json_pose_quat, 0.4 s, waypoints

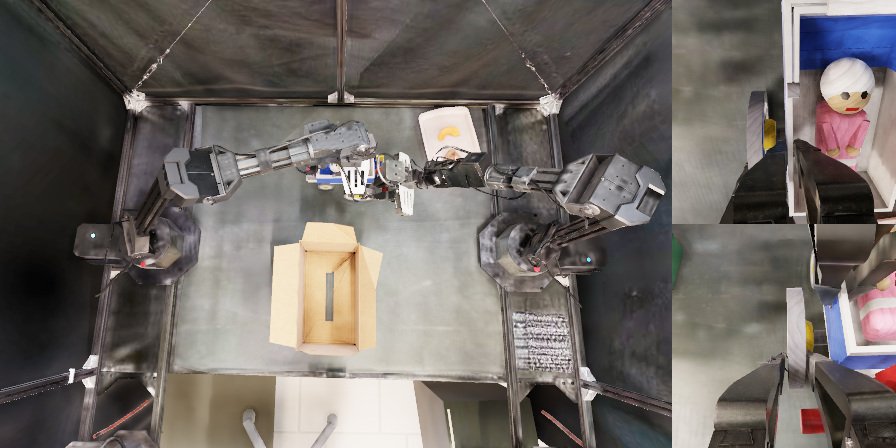R 140 -82 65, -4 76 -64, 100 3 -2, 11. L 165 -37 93, 0 2 -100, 100 2 0, 3. Camera -144 -1 987, 21 1 -98, 2 -100 -1
{"right": {"position": [0.140, -0.082, 0.065], "rotation": [0.309, -0.635, -0.647, -0.287], "gripper": 0.011}, "left": {"position": [0.165, -0.037, 0.093], "rotation": [0.010, -0.699, -0.715, -0.007], "gripper": 0.003}}

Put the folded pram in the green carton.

{"right": {"position": [0.141, -0.067, 0.087], "rotation": [0.307, -0.630, -0.649, -0.296], "gripper": 0.000}, "left": {"position": [0.169, -0.019, 0.117], "rotation": [0.008, -0.699, -0.715, -0.003], "gripper": 0.000}}
